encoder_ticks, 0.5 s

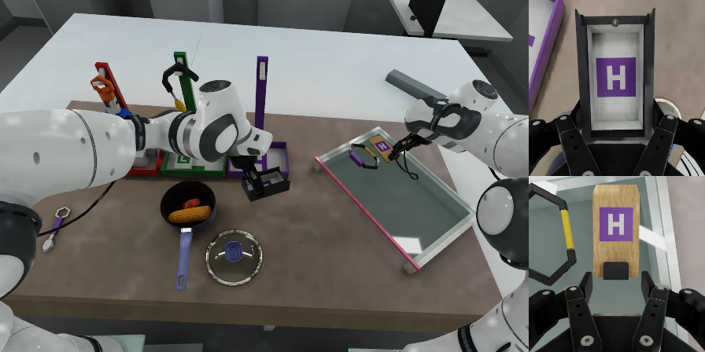R joints -4 17 -8 -109 16 139 -47, 667 -506 116, 24 11 -96, 43 -90 0, 56. L joints -20 9 -21 -114 -17 127 37, 458 6 146, -11 -29 -95, -88 -41 23, 75. Camera 5 0 851, 57 -2 -82, 4 -100 5
1999,2246,1962,807,2236,3628,1511,56,1823,2151,1814,750,1858,3498,2466,75

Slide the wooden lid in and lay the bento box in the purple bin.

1999,2246,1962,807,2236,3628,1511,56,1792,2228,1806,678,1974,3728,2585,35
